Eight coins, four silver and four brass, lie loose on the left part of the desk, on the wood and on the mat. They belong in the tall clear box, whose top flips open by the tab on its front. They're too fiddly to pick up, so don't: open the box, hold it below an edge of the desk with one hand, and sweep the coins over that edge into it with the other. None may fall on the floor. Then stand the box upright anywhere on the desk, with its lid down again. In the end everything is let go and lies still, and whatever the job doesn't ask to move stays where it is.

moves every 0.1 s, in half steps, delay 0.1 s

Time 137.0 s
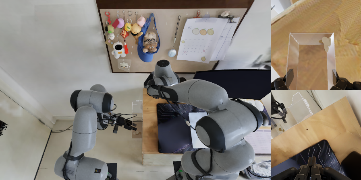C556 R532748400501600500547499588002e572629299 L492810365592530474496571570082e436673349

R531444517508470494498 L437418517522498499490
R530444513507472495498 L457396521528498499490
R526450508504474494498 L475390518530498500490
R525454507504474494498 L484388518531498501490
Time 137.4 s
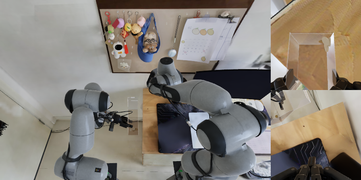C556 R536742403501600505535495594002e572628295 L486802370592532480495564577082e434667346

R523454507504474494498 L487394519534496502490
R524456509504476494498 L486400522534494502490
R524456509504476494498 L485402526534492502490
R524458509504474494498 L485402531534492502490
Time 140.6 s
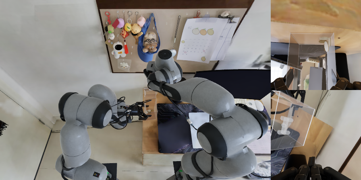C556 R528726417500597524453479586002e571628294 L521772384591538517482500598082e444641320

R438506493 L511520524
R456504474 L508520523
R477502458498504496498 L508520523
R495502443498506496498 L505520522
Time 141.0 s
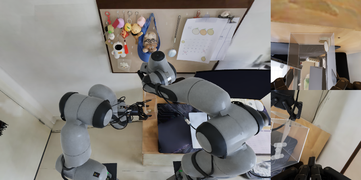C556 R520726415499597524453478586002e571628295 L521772384591538517482500598082e444642321

R503500429500506496498 L504520520
R507496418500506496498 L501520517
R506492434501506497498 L500520515
R506496434 L500518515
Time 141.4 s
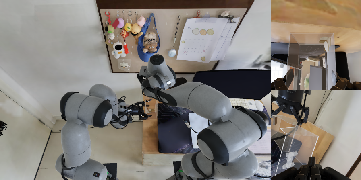C556 R520726408500597525453479586002e570627288 L522772385592537517483499598082e444642322

R504504435 L500518515
R502512436 L498518516
R501518443 L498518514
R503516446 L498520514
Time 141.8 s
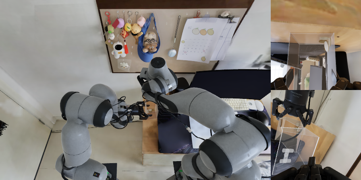C556 R521723402501596526455477586002e570627281 L522772385592536517483499598082e444643322

R502514451495502498498 L498520514
R504514455495500498498 L498520514
R503510457492500497498 L498520514
R503508457492500497498 L498520514
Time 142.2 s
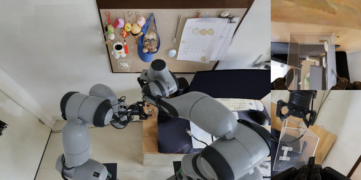C556 R521723399501596527455477586002e570627277 L522772385592536517483499598082e444643322

R504506459493500499498 L497520512
R502504466 L497520512
R502504471 L496520511
R500504476 L495520509
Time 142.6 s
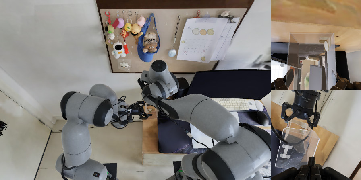C556 R522723396501597525455478586002e570627275 L523772386592535517483499598082e444643322

R500504480 L495520509
R499504483 L494520507
R500504485 L494520507
R500504485 L494520507
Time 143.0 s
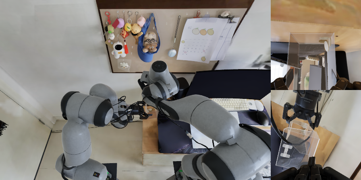C556 R522723396501597525455478587002e570627274 L523772386592535517482499598082e444643323

R498504486 L493520505
R498502490 L493520505
R498502495 L493520505
L493520505
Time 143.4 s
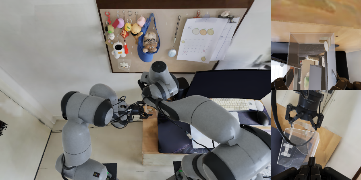C556 R522723394502597524455479587002e570627273 L523772386592535517482499598082e444643323

L493520505
L493520505
L493520505
R502506486 L493520505
R506512473 L493520505
R510522463 L493520505
R511528456 L493520505
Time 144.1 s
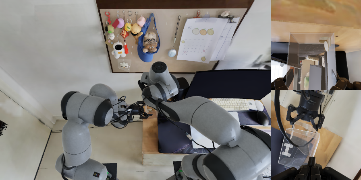C556 R522724392501597523455480587002e571627271 L523772386592535517482499598082e444643323

R513538455 L493520505
R512544458 L493520505
R509536476 L493520503
R508528488 L492520501
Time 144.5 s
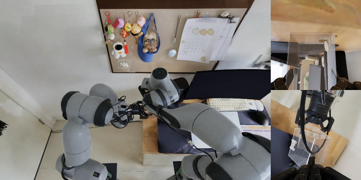C556 R524730384502598522455482587002e571627267 L523772387592535517482499598082e444643323

R505518496 L492520501
R501512497 L492520501
R500504500506500499498 L492520501
R498502501506500499498 L491520500
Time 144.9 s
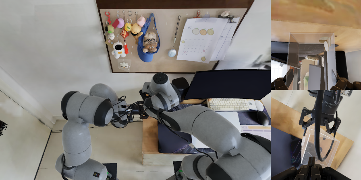C556 R525734382502598521454482587002e571628267 L523772387592535517482499598082e444643323

R499500503506500499498 L491520500
R499502503507502501498 L491520500
R499504503507502501498 L491520500
R497504503507502501498 L491520500
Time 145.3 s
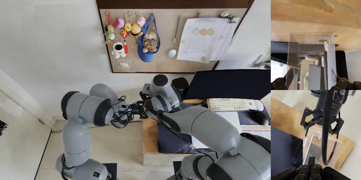C556 R525736381502598521454482587002e572628267 L523772387592535517482499598082e444643323

R495500504506502499498 L491520500
R494494507506502499498 L491520500
R494490507506502499498 L491520500
R493488510507502501498 L491520500
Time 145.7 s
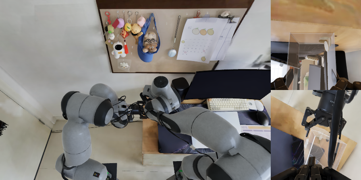C556 R525738380502598521454482587002e572628267 L523772387592535517482499598082e444643323

R493488510507502501498 L491520500
R493488510507502501498 L491520500
R495488509506502499498 L491520500
R495488509506502499498 L491520500
R496490506 L491520500
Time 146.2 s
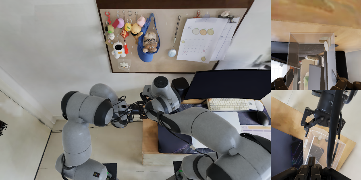C556 R525738381502598522454481587002e572628266 L523772387592535517482499598082e444643323

R496490506 L491520500
R497492508 L491520500
R499492507 L491520500
R499492507 L491520500
R499492507 L491520500
R499492507 L491520500
R499492507 L491520500
R498492505 L491520500
R502494504 L491520500
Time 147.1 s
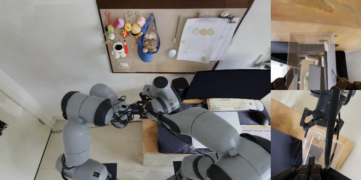C556 R524737381501597523454480587002e571628266 L523772387592535517482499598082e444643323

R504496505 L491520500
R507498506 L491520500
R507500506 L491520500
R507500506 L491520500
R507500506 L491520500
R506500504 L491520500
R504500505 L491520500
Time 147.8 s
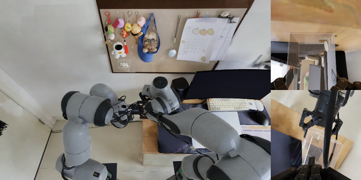C556 R524736381501597524455480587002e571628266 L523772387592535517482499598082e444643323

R503500503 L491520500
R503500503 L491520500
R503500503 L491520500
R503500503 L491520500
R503500503 L491520500
L491520500
L491520500
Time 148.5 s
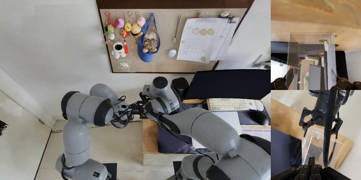C556 R525736381502597524455480587002e571628266 L523772387592535517482499598082e444643323

L491520500
L491520500
L491520500
R500476504 L491520500500500504514
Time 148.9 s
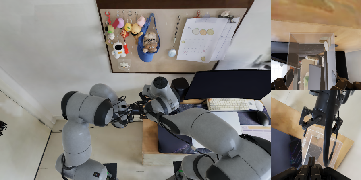C556 R525736382502597524455480587002e571628265 L523772387592535517482499598082e444644323

R502454510 L491520500500500504508
R506428513 L491520500500500504508
R509410516 L491520500498500505507
R520404522496498502526 L481498497
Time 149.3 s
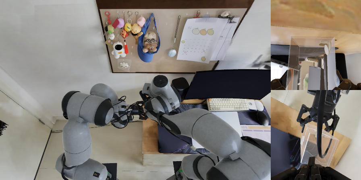C556 R525730383503597526456478587002e572628263 L522776387591537517482500598089e444644324

R529404526496496502526 L469476494
R547420532495496502540 L456460489
R560432537494496501538 L447450480
R551454530494494501525 L455448472
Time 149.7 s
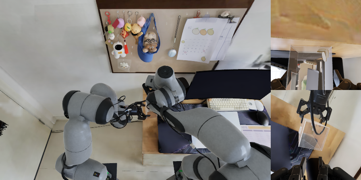C556 R532717387503596526457477587043e573629261 L517778388590539518480501598089e444645325

R554460533494494501539 L451434467503504497500
R557460534494494501527 L446424463502504495500
R547466527494494501525 L454426461502504495500
R540470526494494501519 L450416461502504495500
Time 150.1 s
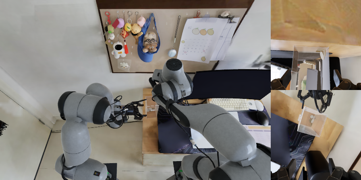C556 R540712392503596526457477587083e574628261 L510775388590539519479500598089e441643323

R531476521494494501507 L452412460500506496500
R523480518494494501506 L454408461500506496500
R518484516494494501500 L460414465500504496500
R512490512494494501500 L467420464
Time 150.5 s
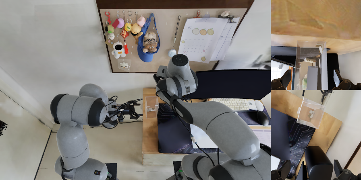C556 R545709394503596527457477587089e574628261 L504769387590538519480498598089e437639318

R506494508494494501500 L473428464498504496500
R501498508494494501500 L478434464498504495500
R501498506494494501500 L480438465498504495500
R501498506492494501500 L483442466498504495500
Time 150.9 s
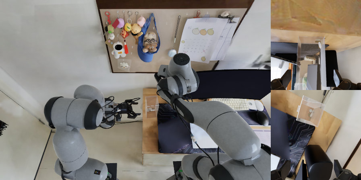C556 R546708395503596527457477587089e574628261 L500765386590538519480498598089e435636314

R501498506492494501500 L483444466498504496500
R501498506494494501500 L484442468498504496500
R499498507494492501500 L485442467498504496500
R499498507494492501500 L488446468498504496500
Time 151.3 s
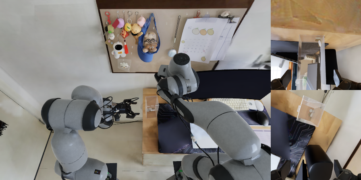C556 R546708395503596527457477587089e574628261 L498763386590538519480498598089e434635312

R499498507494494501500 L493452468498504496500
R499498507494494501500 L494456467498504496500
R499498507494494501500 L497460469498504496500
R499498507494494501500 L495460469498504496500
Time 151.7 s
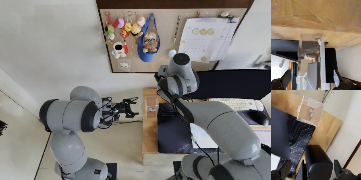C556 R546708395503596527457477587089e574628261 L498762385590538519480498598089e434634311

R499498507494494501500 L496460471498504496500
R499498507494494501500 L496458471498504496500
R499498507494494501500 L496458471498504496500
R497500508495496502500 L496458471498504496500
R493504510 L496458471498504496500
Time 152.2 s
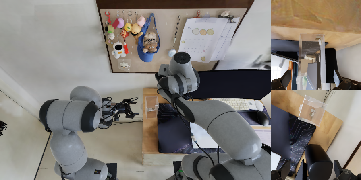C556 R547707395503597525455479587089e574628262 L498762385590538519480498598089e433634310

R492506506 L496458471498504496500
R491508504 L497458477
R491506504 L499462487
R491506504 L501470497
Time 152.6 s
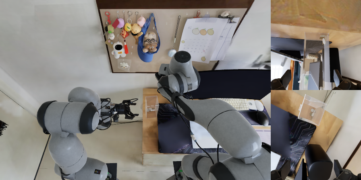C556 R547707395503597525455479587089e575628262 L497760382591538517481501598089e433633308

R491506504 L501480502
R491506504 L502490505
R491506504 L501496508
R491506504 L501498508
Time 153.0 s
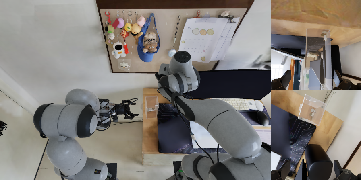C556 R547708395503597525455479587089e575628263 L497757380591537518481500598089e432632305

R491504504 L502498510
R492502501 L502496510
R494502501 L502496510
R495500498 L502496510
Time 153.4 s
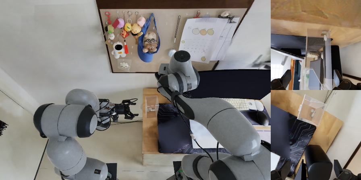C556 R546708396502597524455479587089e575628264 L497757380591537518481500598089e432632305

R495500498 L502496510
R494498496 L502496510
R495498498 L502496510
R497500497 L502496510
R497500497 L501498508
R497500497 L501500506
